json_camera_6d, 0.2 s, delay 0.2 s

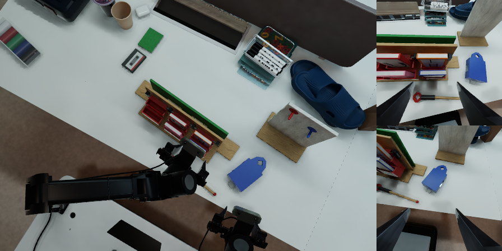R 156 271 950, 24 -51 82, 94 34 -6, 86. L 13 92 982, 45 -42 79, 80 58 -15, 83. Camera 1126, 0 -20 -98
{"right": {"position": [0.156, 0.271, 0.950], "rotation": [0.251, -0.787, -0.563, 0.937, 0.344, -0.063], "gripper": 0.086}, "left": {"position": [0.013, 0.092, 0.982], "rotation": [0.392, -0.698, -0.599, 0.800, 0.581, -0.153], "gripper": 0.083}}

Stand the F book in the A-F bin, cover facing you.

{"right": {"position": [0.156, 0.271, 0.950], "rotation": [0.251, -0.787, -0.563, 0.937, 0.344, -0.063], "gripper": 0.087}, "left": {"position": [0.008, 0.089, 0.985], "rotation": [0.401, -0.692, -0.600, 0.811, 0.573, -0.120], "gripper": 0.084}}
